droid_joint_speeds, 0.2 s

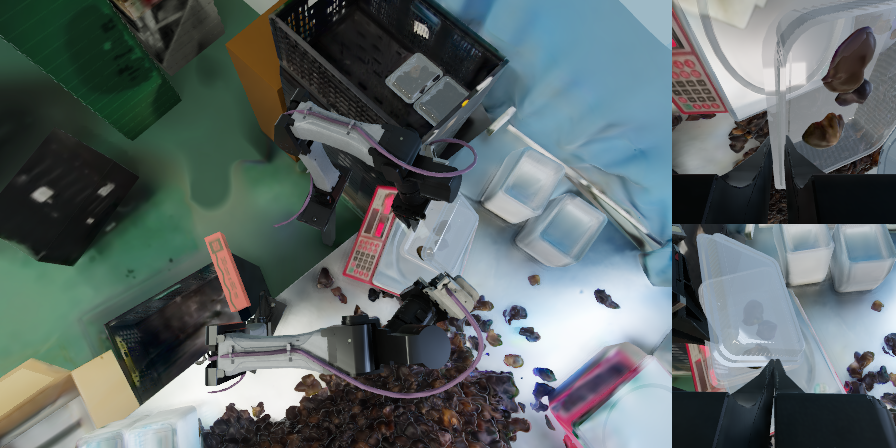R joints 28 91 103 -35 -40 -13, 330 63 390, 32 90 -30, 94 -35 -3, 0. L joints -4 72 85 -79 0 -89, 260 176 270, 41 -3 -91, 91 -8 41, 8. Camera 168 -67 1058, -9 21 -97, 91 41 0

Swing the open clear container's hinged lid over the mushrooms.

[-0.13, -0.02, 0.06, -0.09, -0.10, -0.05, 1.00, 0.00, 0.00, 0.00, 0.00, 0.00, 0.00, 1.00]
